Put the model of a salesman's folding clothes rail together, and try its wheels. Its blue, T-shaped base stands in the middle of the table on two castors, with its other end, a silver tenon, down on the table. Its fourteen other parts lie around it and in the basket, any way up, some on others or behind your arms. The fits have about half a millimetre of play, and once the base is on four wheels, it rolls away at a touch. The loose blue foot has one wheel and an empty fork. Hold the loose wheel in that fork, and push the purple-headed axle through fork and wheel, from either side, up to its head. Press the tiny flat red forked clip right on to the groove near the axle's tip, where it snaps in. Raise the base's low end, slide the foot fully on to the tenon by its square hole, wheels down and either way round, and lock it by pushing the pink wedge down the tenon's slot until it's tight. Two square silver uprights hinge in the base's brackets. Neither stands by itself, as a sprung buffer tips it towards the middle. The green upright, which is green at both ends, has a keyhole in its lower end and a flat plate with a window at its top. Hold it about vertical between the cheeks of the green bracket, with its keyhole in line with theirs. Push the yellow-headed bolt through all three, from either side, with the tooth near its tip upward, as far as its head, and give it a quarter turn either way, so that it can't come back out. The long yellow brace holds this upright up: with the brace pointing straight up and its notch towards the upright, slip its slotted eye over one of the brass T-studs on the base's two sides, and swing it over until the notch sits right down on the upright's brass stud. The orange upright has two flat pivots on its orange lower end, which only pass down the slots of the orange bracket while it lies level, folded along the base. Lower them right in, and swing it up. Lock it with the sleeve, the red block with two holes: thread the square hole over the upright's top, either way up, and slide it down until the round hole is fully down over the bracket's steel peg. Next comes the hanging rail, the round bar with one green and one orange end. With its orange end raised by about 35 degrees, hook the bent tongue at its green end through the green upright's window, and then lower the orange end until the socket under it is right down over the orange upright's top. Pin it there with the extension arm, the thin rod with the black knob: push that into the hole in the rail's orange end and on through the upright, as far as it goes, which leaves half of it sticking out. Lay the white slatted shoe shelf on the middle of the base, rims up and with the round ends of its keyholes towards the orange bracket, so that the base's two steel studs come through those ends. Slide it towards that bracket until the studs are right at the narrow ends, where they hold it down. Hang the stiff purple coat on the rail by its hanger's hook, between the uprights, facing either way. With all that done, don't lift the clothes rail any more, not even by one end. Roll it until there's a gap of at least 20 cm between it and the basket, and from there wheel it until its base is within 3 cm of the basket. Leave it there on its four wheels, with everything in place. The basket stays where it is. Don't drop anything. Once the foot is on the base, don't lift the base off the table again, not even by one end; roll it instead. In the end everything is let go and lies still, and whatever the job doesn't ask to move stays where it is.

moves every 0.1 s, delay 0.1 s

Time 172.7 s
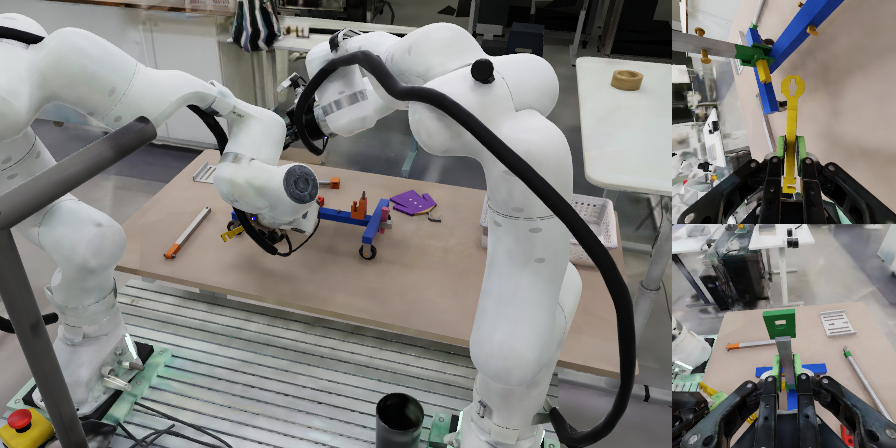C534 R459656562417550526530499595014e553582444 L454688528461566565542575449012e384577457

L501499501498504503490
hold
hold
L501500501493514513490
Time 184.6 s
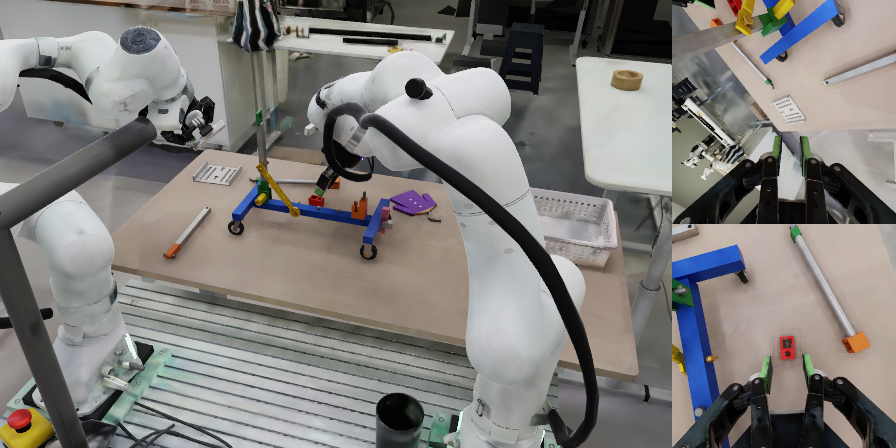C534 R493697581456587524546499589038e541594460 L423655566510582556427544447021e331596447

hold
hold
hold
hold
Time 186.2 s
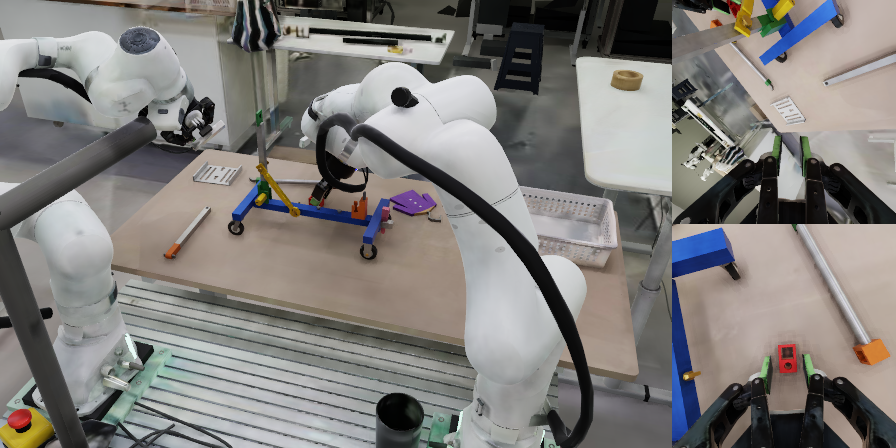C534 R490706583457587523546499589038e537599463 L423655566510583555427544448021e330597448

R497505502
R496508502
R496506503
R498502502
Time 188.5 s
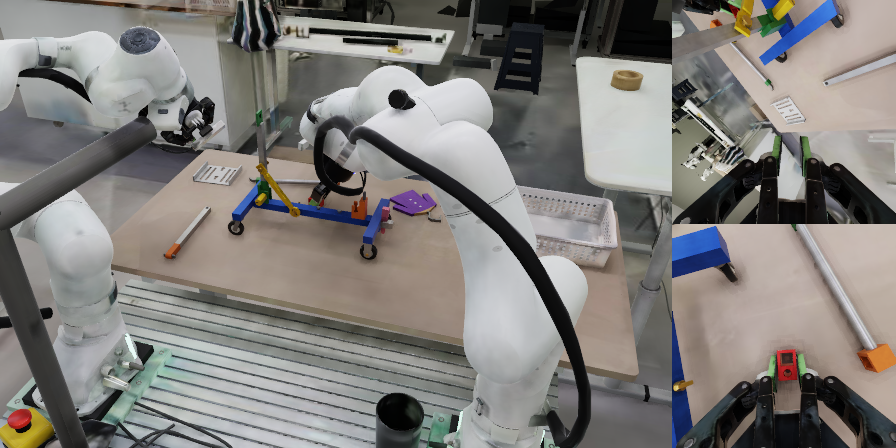C534 R488708584456586524547499588023e537601464 L423655566510583555427544447021e330597448

R496479506
R490492510499498500490
R488503514
R491502512
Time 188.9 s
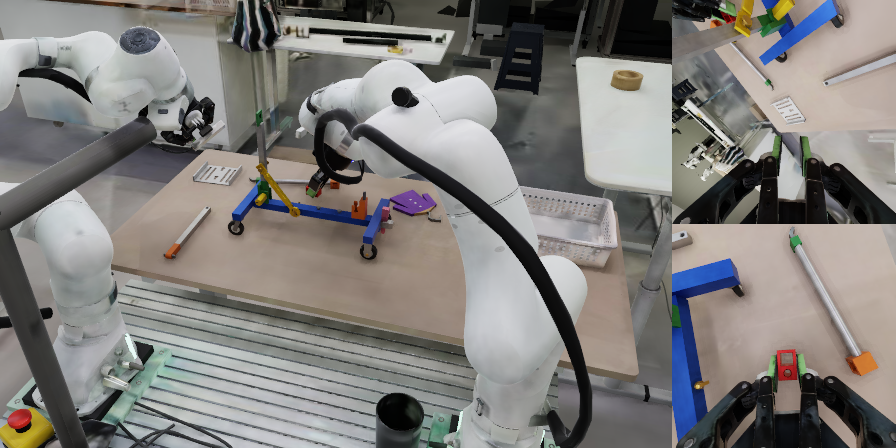C534 R486701586455586523545499589023e538600464 L423655566510583555427544447021e330597448

R496501506
R499506502
R500510501
R499508502
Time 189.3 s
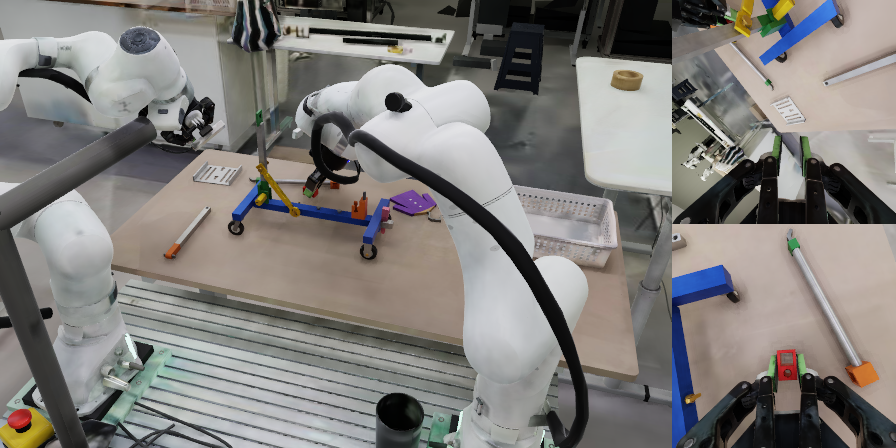C534 R485703588456587523545500589023e536603466 L423655566510583555427544447021e330597448

R498506503
R498507503
R498506503
R499502502
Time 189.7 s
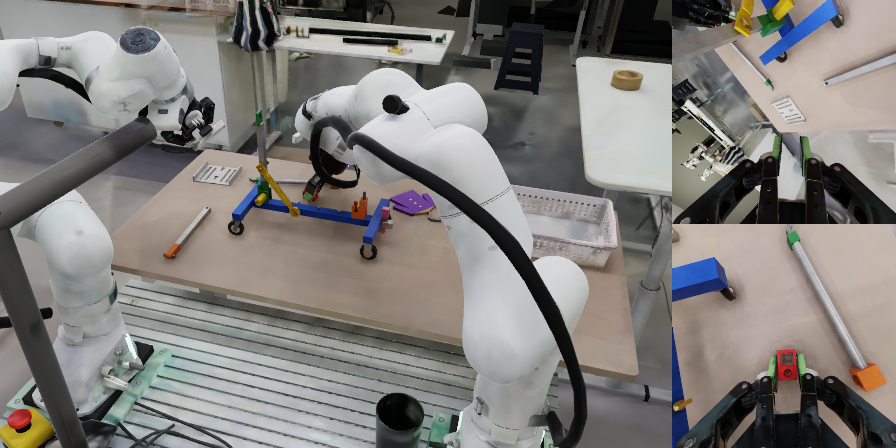C534 R484706588456587523545500589023e536604467 L423655566510583555427544447021e330597448

R499499502
hold
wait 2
R500502501501500501490
R500503501
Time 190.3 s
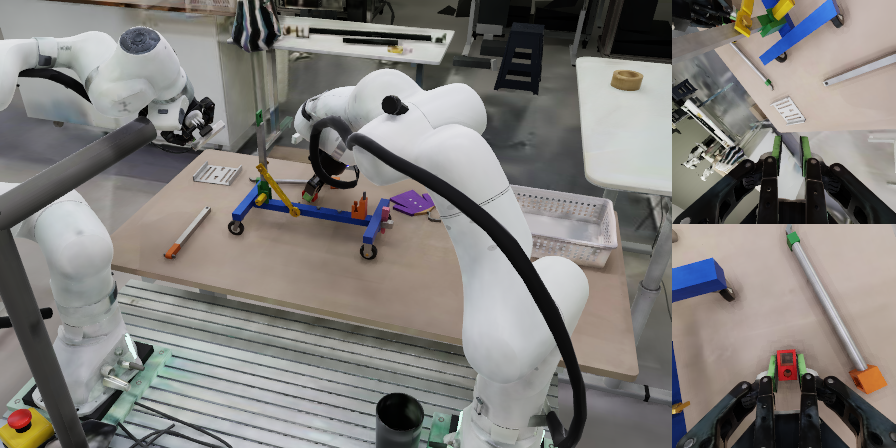C534 R484706588455586523545500589023e536604467 L423655566510583555427544447021e330597448

R501505500
R500504500
R500504501
R500504501
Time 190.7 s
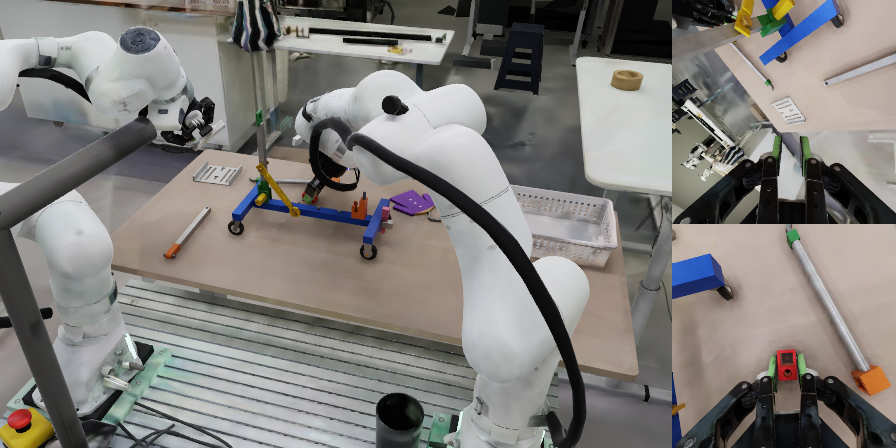C534 R484708588455586524545499589023e536605468 L423655566510583555427544447021e330597448

R500502501
hold
hold
hold
R500501501500500500514 L500499500500500500510
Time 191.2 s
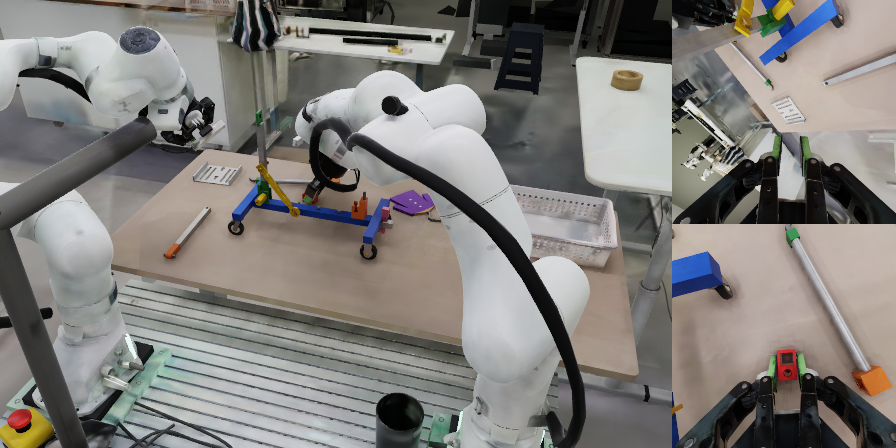C534 R484708589455586524545499589023e535605468 L423655566510583555427544447021e330597448

R500501500500500500514 L500499500500500500510
R500501500500500500514 L500500500499500500507
R499500500500500500508
R505487497 L499504498498494499500
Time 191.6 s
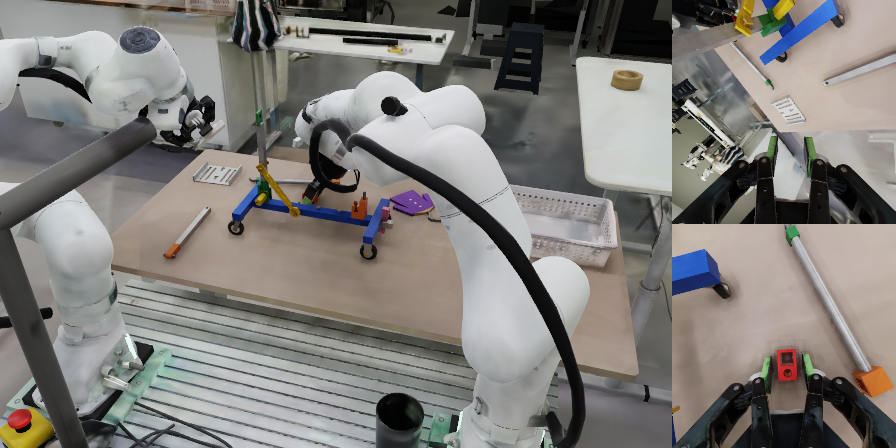C534 R484709589455586524545499589037e536605468 L423655566510583555427544447031e330596448

R512475493499501501500 L497508496497488498500
R513472491495508504500 L496511494497483499500
R509479493491513506500 L496512494496482498500
R504489497491515506500 L496512494496481497500
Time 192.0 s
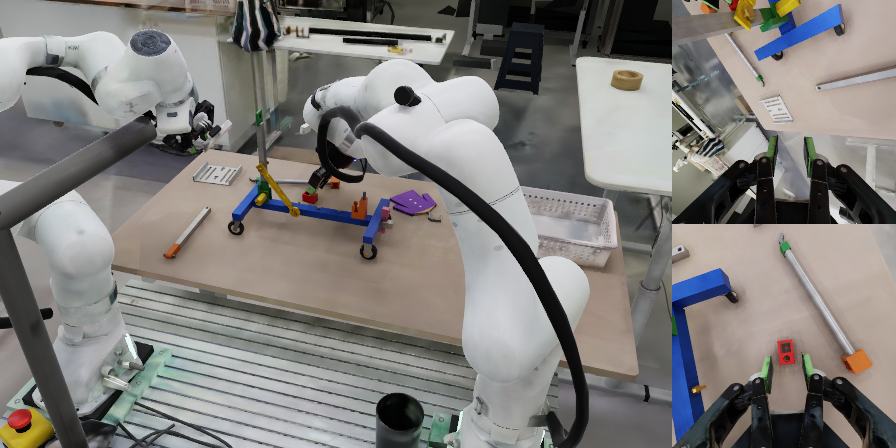C534 R488699587453585524552506585037e539600465 L422659565502585553440543433031e334594448

R502490498491515507500 L496512494496481497500
R502486497491515508500 L496512494496482498500e514490503
R503487497491515507500 L496512493495482497500e513490505
R503488498491515507500 L496512494495482497500
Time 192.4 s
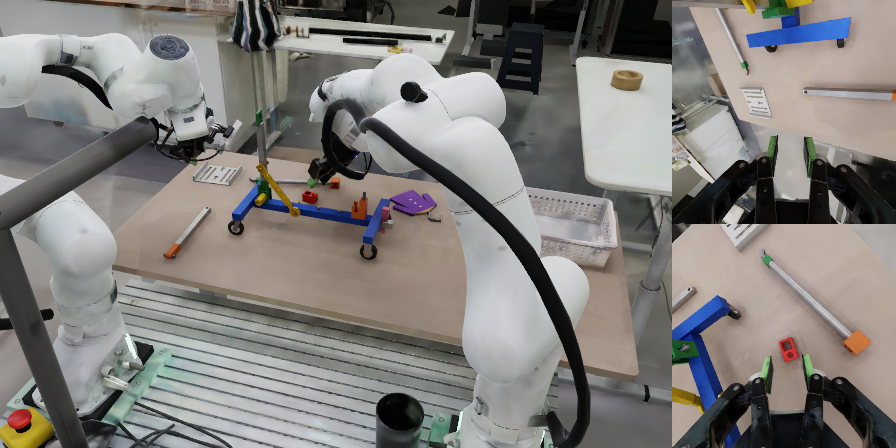C534 R489695587449583524569523569037e541597464 L420664562493588546463541416031e341589449

R502488497491515507500 L496511493496482497500
R502487497491515507500 L497512494496481498500
R503487497491515507500 L496512493495481497500
R502488497490514508500 L496512494495482497500
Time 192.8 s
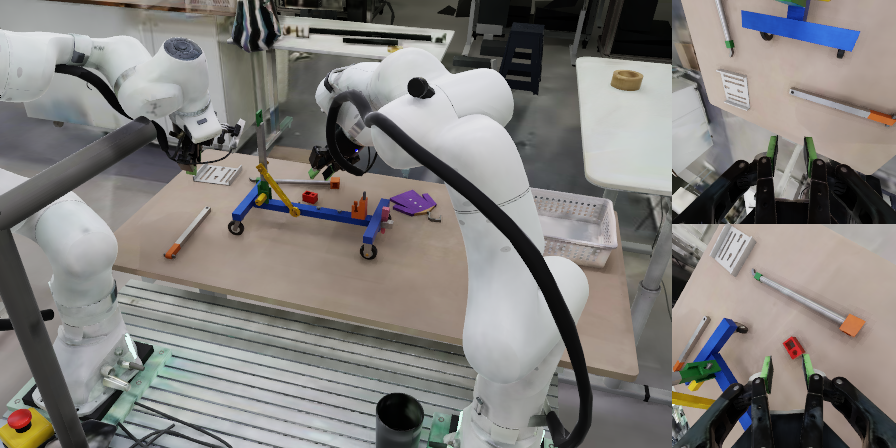C534 R490689587446580525579539548037e543595462 L419670559485592537490536407031e346586451

R503488497490514508500 L496511494496482497500
R503487497490514507500 L496512493496481497500
R502487497490515507500 L497512493496481497500
R502488497490515508500 L497512494495482497500
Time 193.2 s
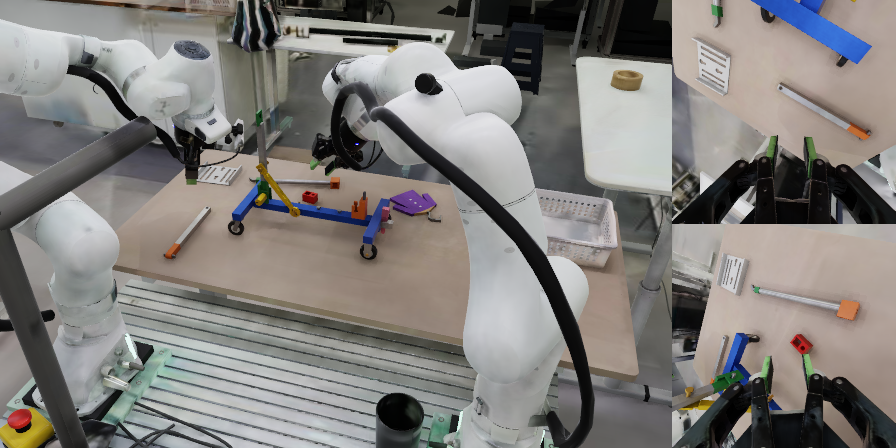C534 R491684586442577526582553523037e545593460 L417675556481594527518530406031e351583453

R503488497490514508500 L496512494495482497500
R503488497490514507500 L497512494495482497500
R502487497490514507500 L497512494496482497500
R502487497490514508500 L497512493496482497500
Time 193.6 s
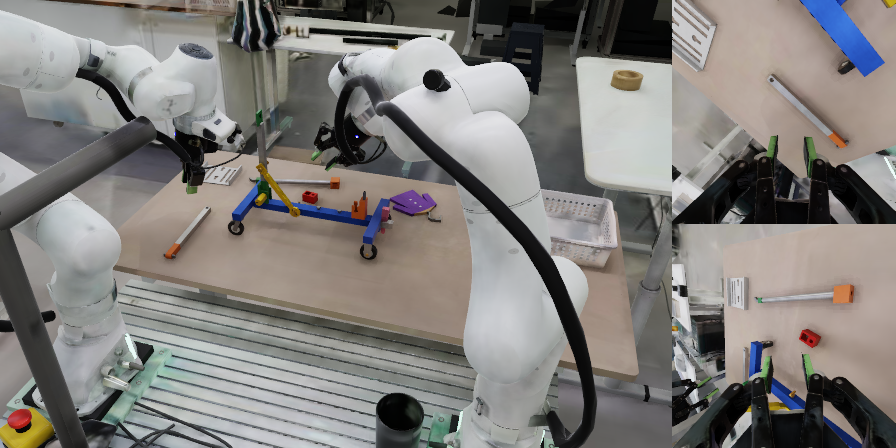C534 R491679586439575528577564497037e547591458 L416680554480597515544523413031e356580456

R503488497489514508500 L496512493496482497500
R503489498490512507500 L497511494496483497500
R501490498492510506500 L497510495496486498500
R501492498494508505500 L498508496497489498500
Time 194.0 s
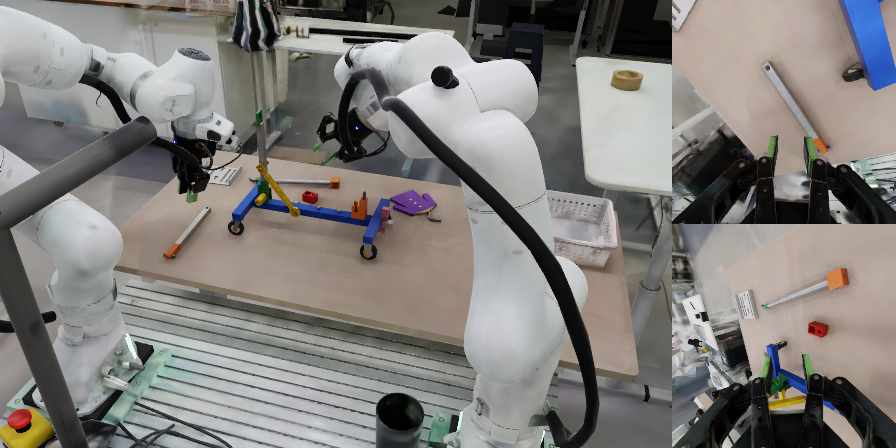C534 R492674586437572529566570473037e549589457 L414685551481598504566516426031e359579457

R501496497496504502500 L499504498498494499500
R502496498496504502500 L499503499498494499500
R501495498495506503500 L499505498498492498500
R502493498494507504500 L498507497498491498500
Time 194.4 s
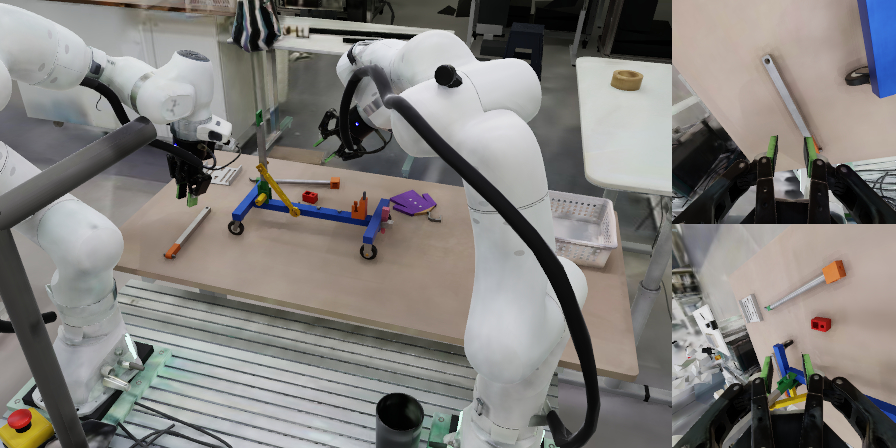C534 R493672586436571530560571463037e550588456 L414687550483598499574513434031e361578459

R501493497494507504500 L498507497498491498500
R501497498497504502500 L499504498498494499500
R500499498
hold
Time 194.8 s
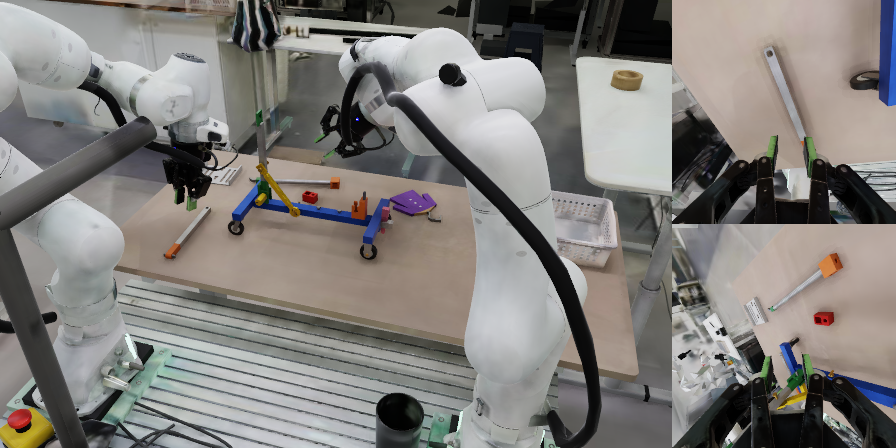C534 R493670586435570530554571454037e551587455 L413689549485599495581510442031e362578460

hold
hold
hold
hold
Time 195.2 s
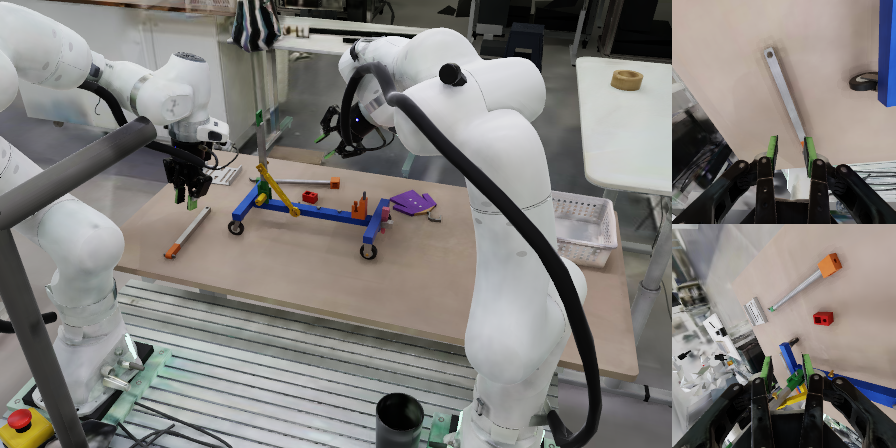C534 R493670585435570530554570454037e551587455 L413689549485599495581509442031e362578460

R501494499495506504500 L498506497499492498500
R502489499490511508500 L497511494497484497500
R503486499489513508500 L496514494496482497500
R503487499489513508500 L498513495496482497500
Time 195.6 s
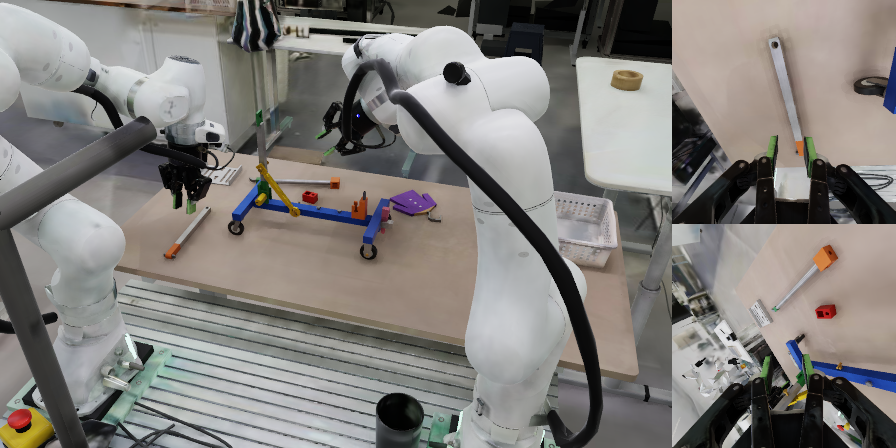C534 R494667585433568531543569442037e552586454 L412692547489599490589506455031e363578460

R502488499489512508500 L499512496496484497500
R502488498488512509500 L498511496497486497500
R503487499488512509500 L499506499499493498500
R502487499488512508500
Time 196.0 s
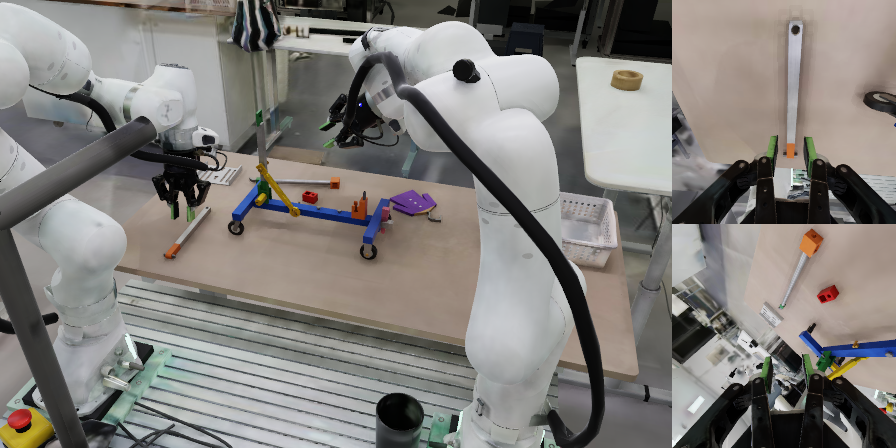C534 R495662585431564533521562424037e554585452 L411697545495598483597500475031e364577462

R502487499488512508500
R502488498488512508500
R502487498488512509500
R502487499488512509500
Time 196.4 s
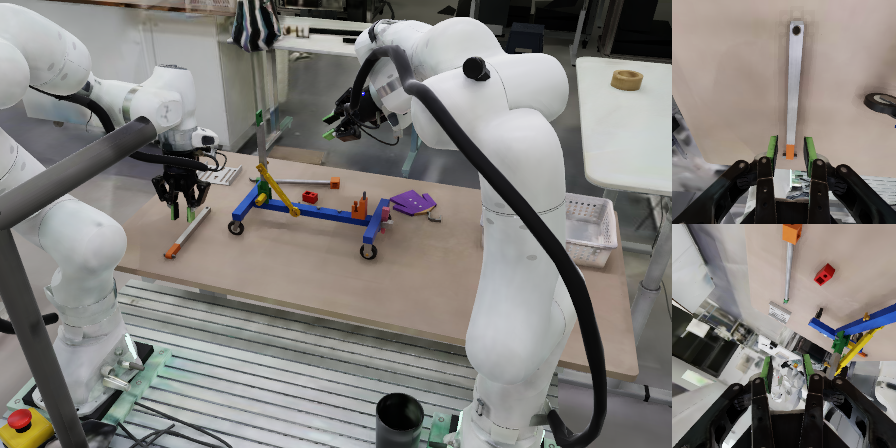C534 R496656585429561534499548412037e557583450 L411697545496598483597500475031e364577462

R502487500488512508500
R503487499488512508500
R502487499488512509500
R503487498488511509500
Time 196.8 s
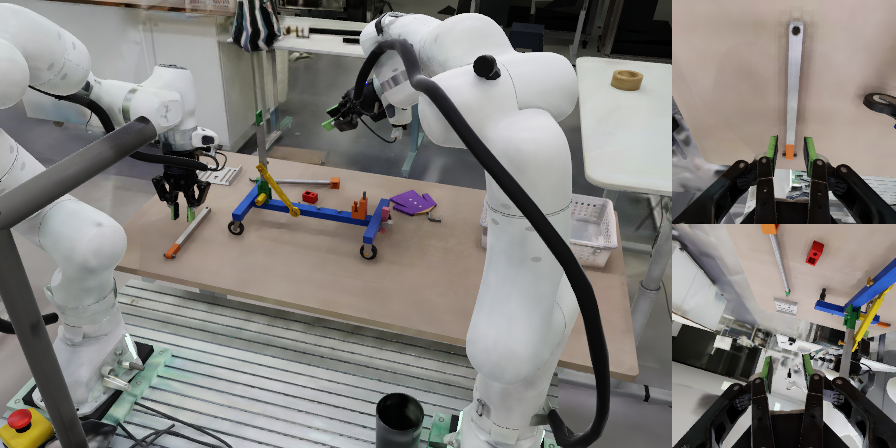C534 R497650584427558537477530407037e559582448 L412697545496598483597500475031e364577462

R502487499488511509500
R502487499488511509500
R502487499488511509500
R503488499488510509500
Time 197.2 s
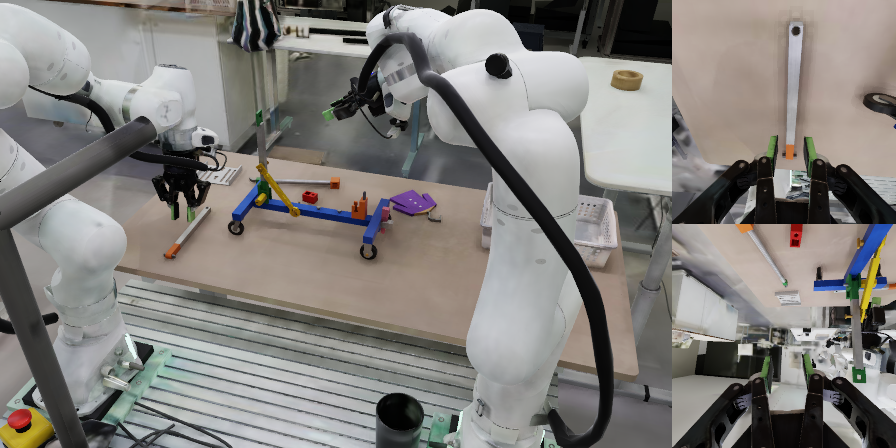C534 R498645584426555539459508409037e562581446 L412697545496598483597500475031e364577462

R501492499493506505500
R501494500494505504500
R501494500492506505500
R501491500493506505500
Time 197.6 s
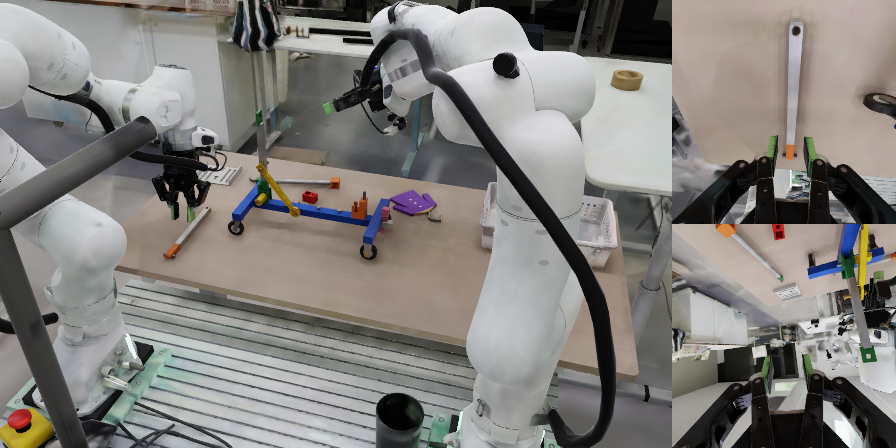C534 R499641584425553540449493414037e563580444 L412697545496598483597500475031e364577462

R501493499495504503500
R501495499495505503500
R501495500494506504500
R501493499494506504500
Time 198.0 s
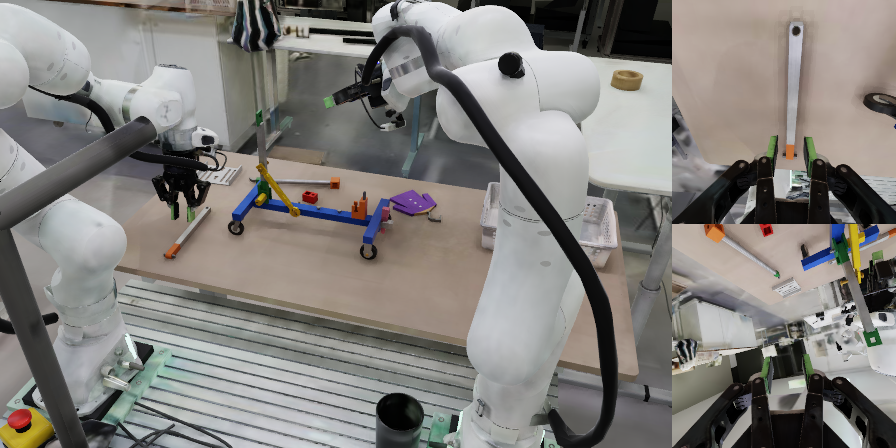C534 R499638584425552541443482419037e564579444 L412697545496598483597500475031e364577462

R501496499496503502500
hold
hold
hold
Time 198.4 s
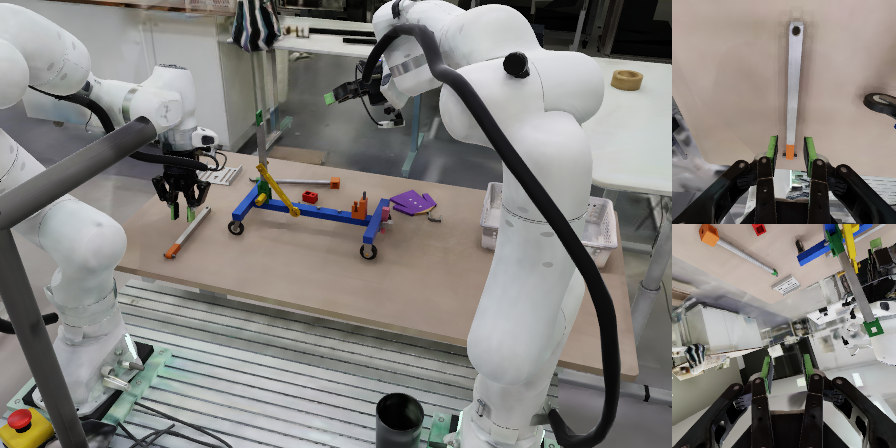C534 R499637584425551542441477423037e565579443 L411697545496598483597500475031e364577462

hold
L500510498
L500518497
L500516498
L501511501
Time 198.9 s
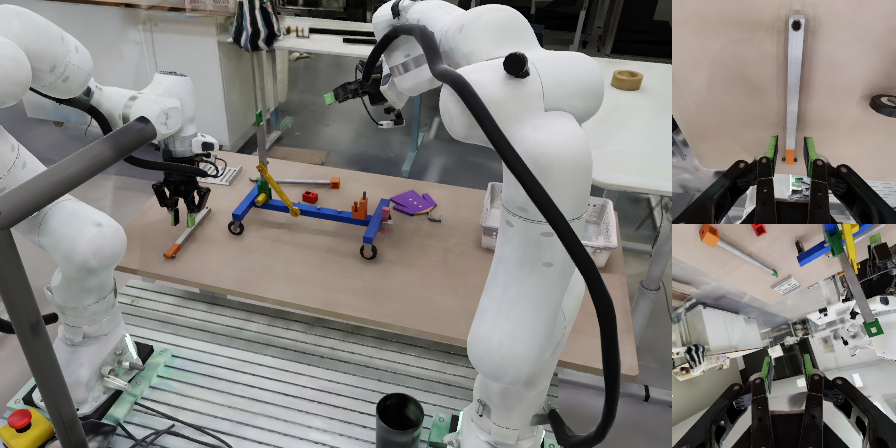C534 R499637584425551542441477423037e565579443 L411701544496598483597500475031e365577463

L500509500
L500512499
L500511500
L500506501
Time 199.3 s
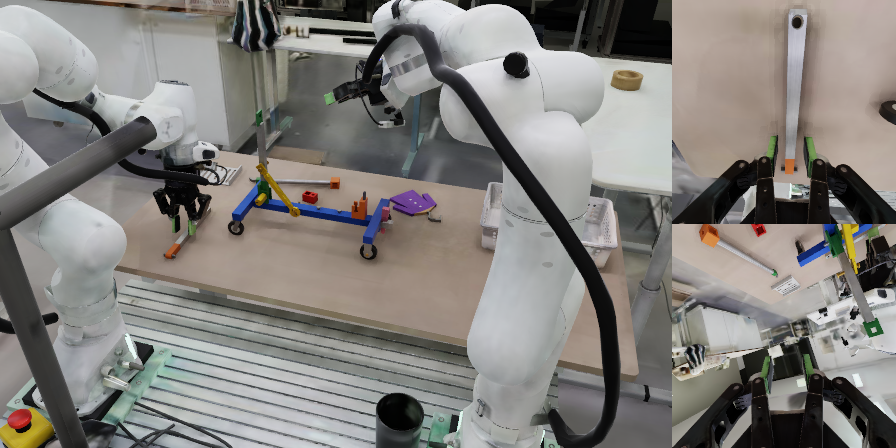C534 R499637584425552542441477423037e565579443 L411705544496599483597500475031e366576466

L500506500
L500507499
L500508499
L500507500
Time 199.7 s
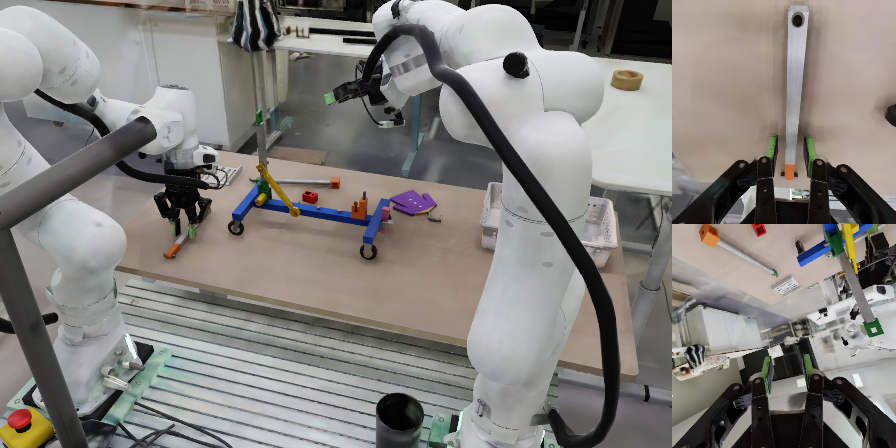C534 R499637584425552542441477423037e565579443 L411708543496599483597500475031e367576467

L500504500
hold
hold
hold
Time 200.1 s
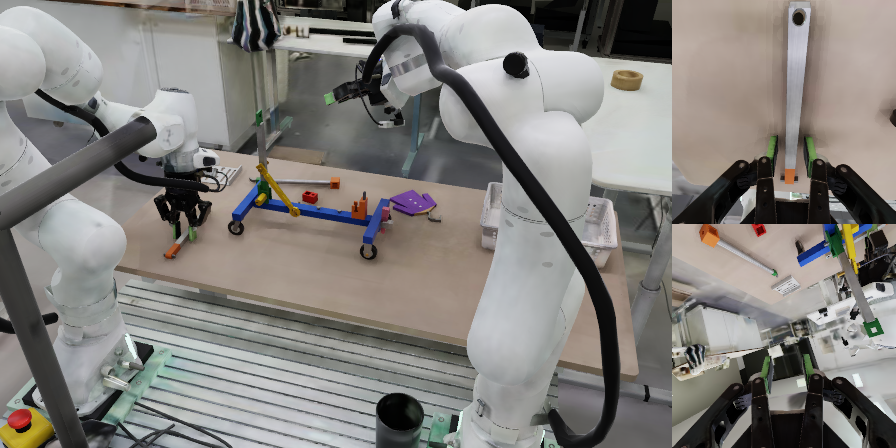C534 R499637584425552542441477423037e565579443 L411709543496599483597500475031e368576468

L501500500499500500470
L501499500499500500470
L501500500499500500472
L500500500500500500482
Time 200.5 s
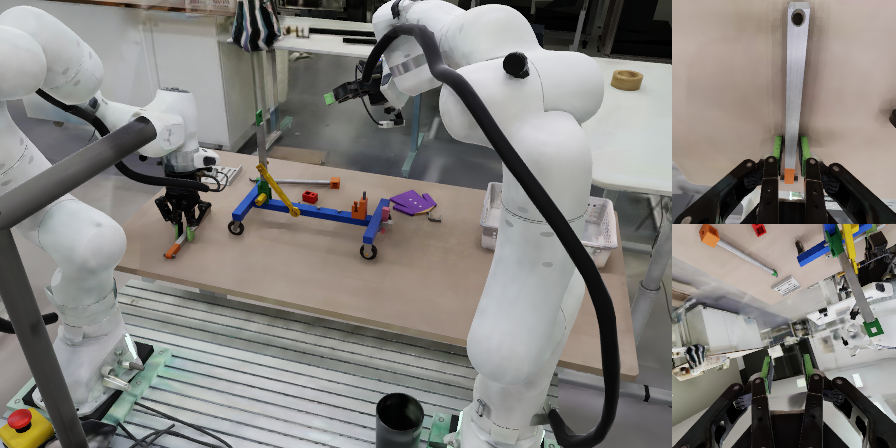C534 R499637584425552542441477423037e565579443 L411709543496598483597500475017e368576468

L500500500500500500486
L500500500500500500486
L500500500500500500486
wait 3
R500500501501500501493 L500488501
R500499501501500501493 L500476502
R500500501500500501495 L503466508501501497490
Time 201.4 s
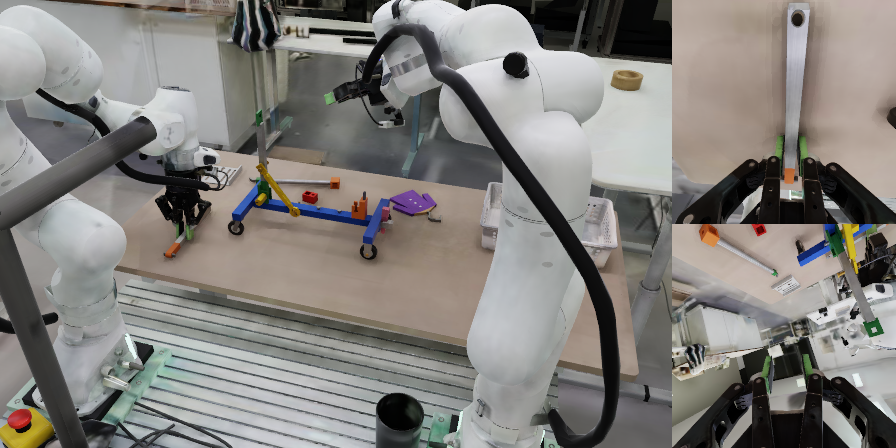C534 R500637584425551542441477423033e565579443 L411707544496598483597500475014e367576467

L506466512501502495490
L506471514501503494490
L507471515501503494490
L508469515502503493490
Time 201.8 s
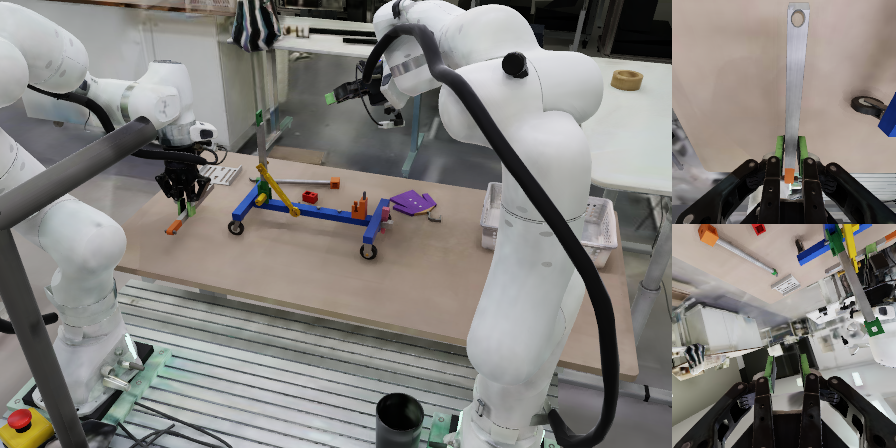C534 R499637584425551542441477423030e565579443 L414693549502599485596493472014e363577462

L508468516502504493490
L505480510501503496490
L505481510500502496490
L508476513501503494490
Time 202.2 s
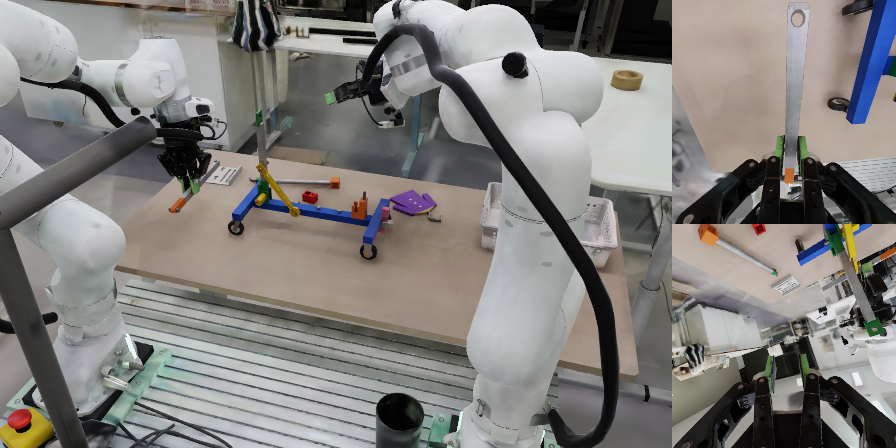C534 R499637584425551542441477423030e565579443 L417683555510599487593486467014e360578461

L509467519502504492490
L504479510501503496490
L505482509500502496490
L507476513501503494490
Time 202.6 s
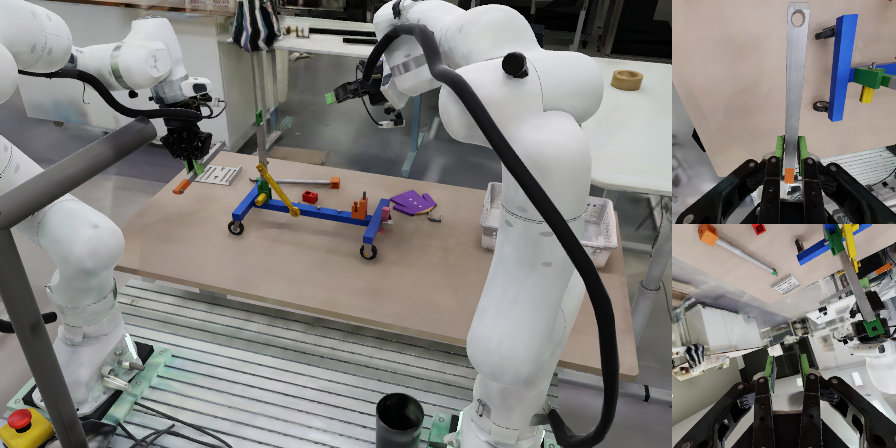C534 R499637584425551542441477423030e565579443 L420673560518598488590479463014e359578462

L509466519502504492490
L504479511501502496490
L506482510501502495490
L509477514501504493490
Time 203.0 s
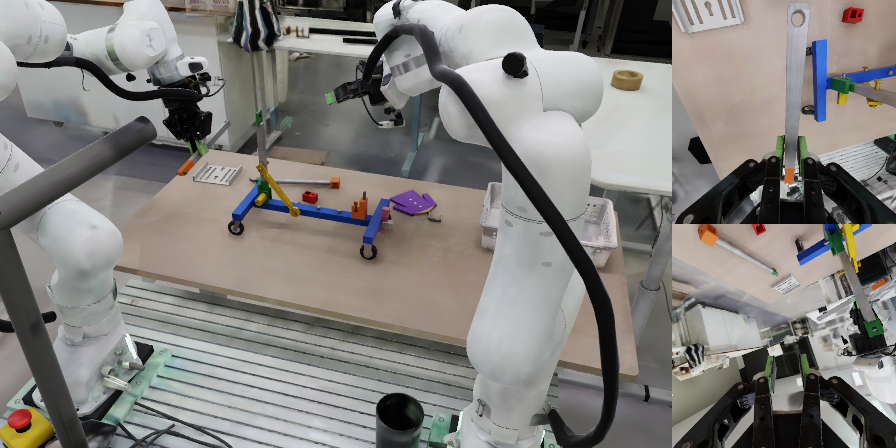C534 R499637584425551542441477423030e565579443 L422663566526596490587472459014e358578464

L510467520502505491490
L505481512500503495490
L510484511502504492490
L515480515503507487490
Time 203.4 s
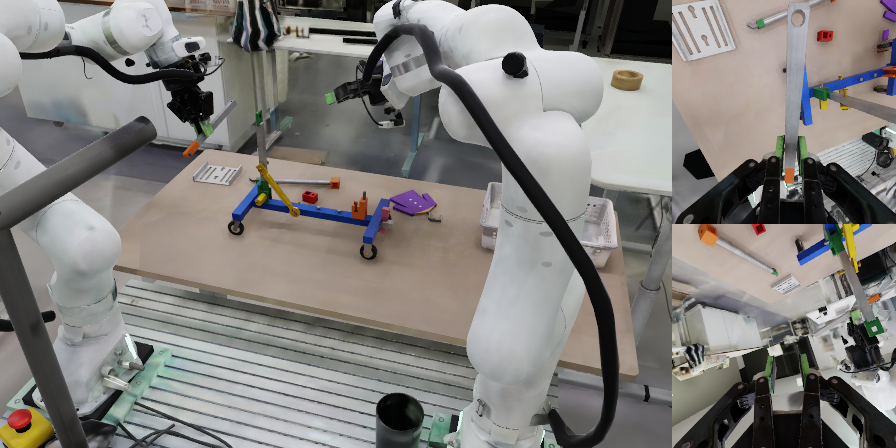C534 R499637584425551542441477423030e565579443 L426654572535593490581464453014e358577468

L511481514503504490490
L511489511502505490490
L518490510503508486490
L519490515504508483490
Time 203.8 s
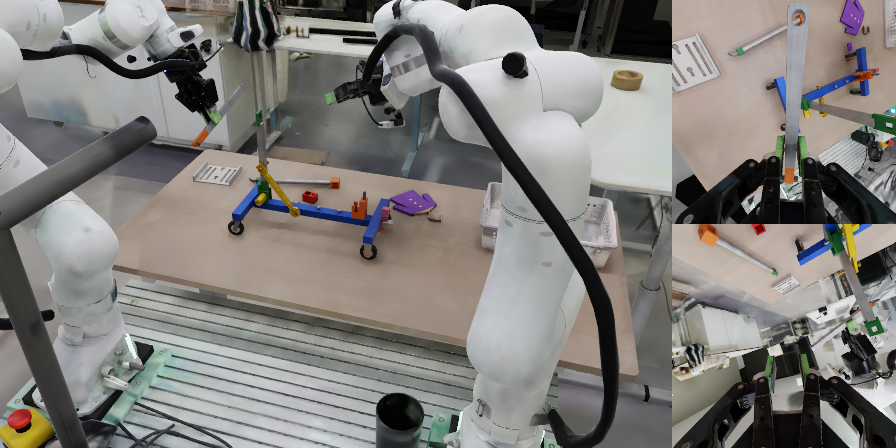C534 R499637584425551542441477423030e565579443 L432647577550586490569454444014e358577471

L518493514504508484490
L521496510504508484490
L519498510504508483490
L519498510504508483490
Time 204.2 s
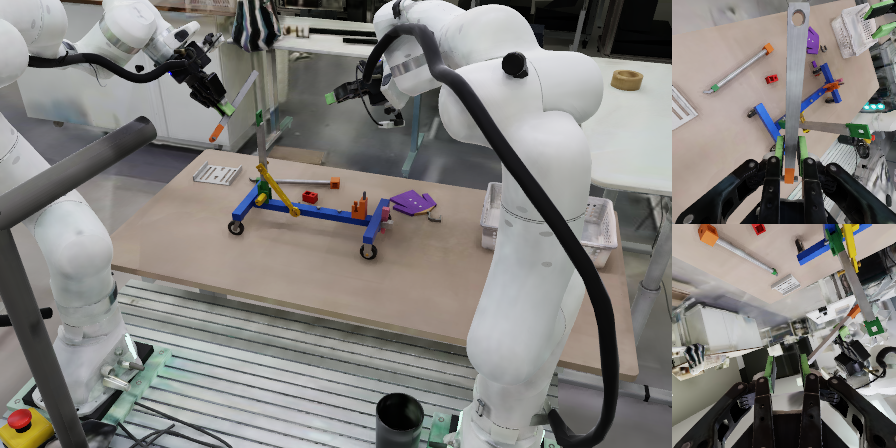C534 R499637584425551542441477423030e565579443 L440645581568572488549443434014e357577477

L519498510504509483490
L519498510504509484490
L519498511504508484490
L519498509504508483490
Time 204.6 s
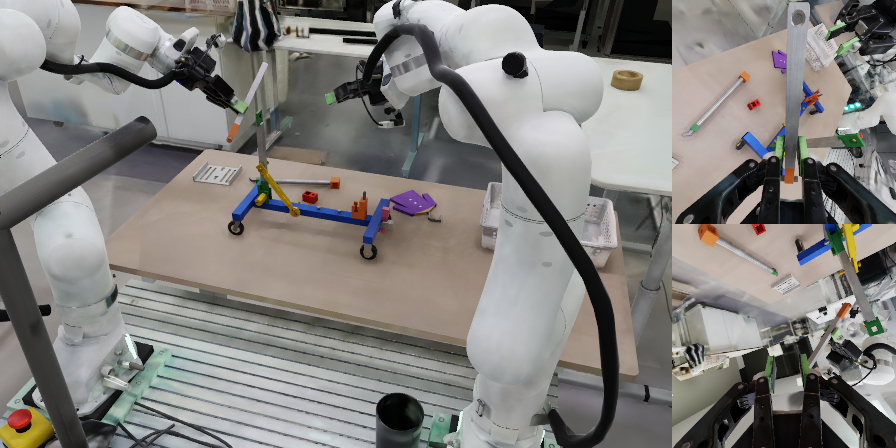C534 R499637584425551542441477423030e565579443 L448645585582555483525439425014e362577486

L519498508504509483490e538498524
L520499508504509484490e550500525
L522499508504509484490
L524500506504509483490
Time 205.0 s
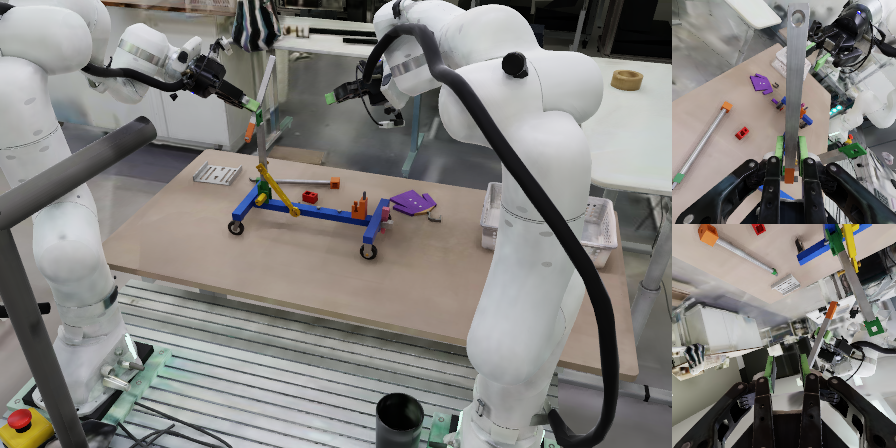C534 R499637584425551542441477423030e565579443 L456644588590535474500441419014e377577495

L524500504504509483490
L527501502504508484490
L529501500503508484490
L530502497503508484490
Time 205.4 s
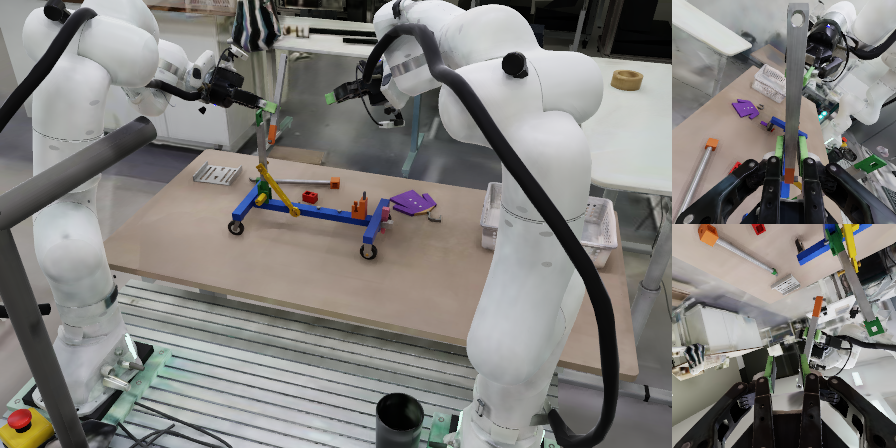C534 R499637584425551542441477423030e565579443 L468645589592515465476449417014e399583507

L530505496503508485490
L532505494503508486490
L530503494503507487490
L517501497501504493490
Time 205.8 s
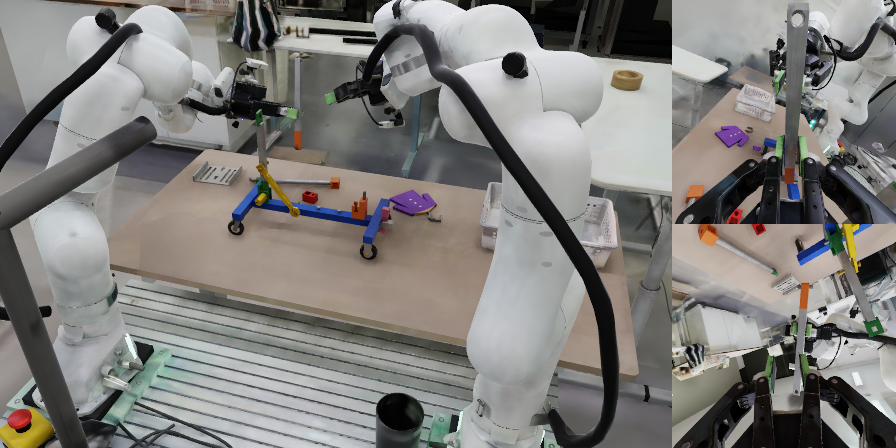C534 R499637584425551542441477423030e565579443 L481648586589497455457461419014e410592515

L513501497501503494490
L513498496502504493490
L518502495501505492490
L513504498501503495490
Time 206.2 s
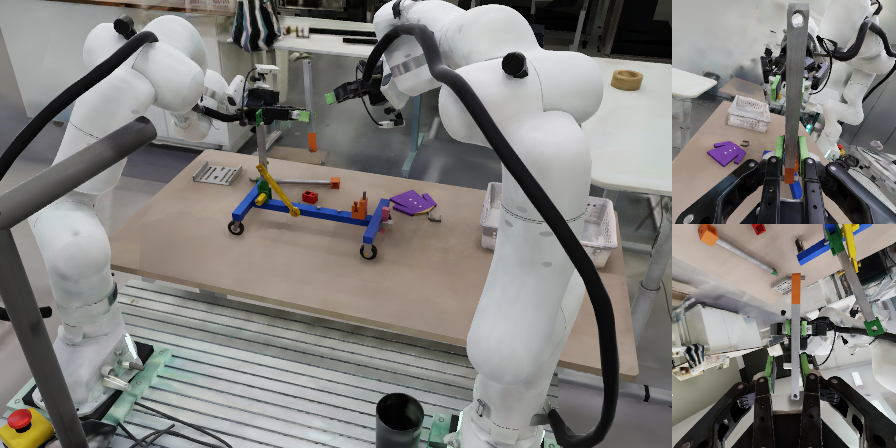C534 R499637584425551542441477423030e565579443 L488649584586489450449468420014e414596519

L508500499500502496490
L506497498501502497490
L508499497500503496490
L507501498500502497490
